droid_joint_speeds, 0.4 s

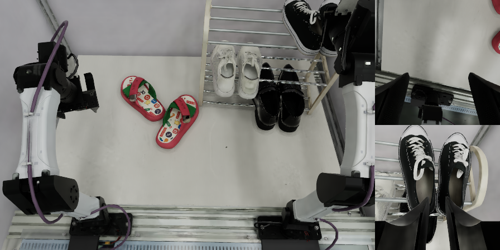R joints -4 89 114 -39 3 -11, 439 -352 469, 97 -12 -23, -7 -98 20, 21. L joints 7 83 97 -80 -5 -7, 278 357 281, 41 12 -90, 27 -96 -1, 86. Camera -170 26 975, 50 1 -86, 2 -100 0

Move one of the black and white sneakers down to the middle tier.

[0.01, 0.13, 0.15, -0.04, 0.01, 0.01, 0.75, 0.00, 0.00, 0.00, 0.00, 0.00, 0.00, 0.00]
